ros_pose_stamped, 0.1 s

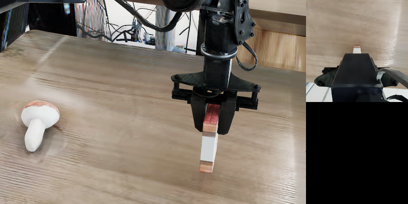R 338 -129 89, -1 0 -100, 12 -99 0, 15. Camera -124 -221 435, 78 28 -56, 34 -94 0
pose: {position: {x: 0.3382, y: -0.1295, z: 0.0891}, orientation: {x: -0.998, y: -0.059, z: 0.004, w: 0.001}}
gripper: {position: 0.0154}

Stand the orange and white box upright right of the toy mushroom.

pose: {position: {x: 0.3389, y: -0.1272, z: 0.0903}, orientation: {x: -0.998, y: -0.057, z: -0.002, w: 0.002}}
gripper: {position: 0.0000}
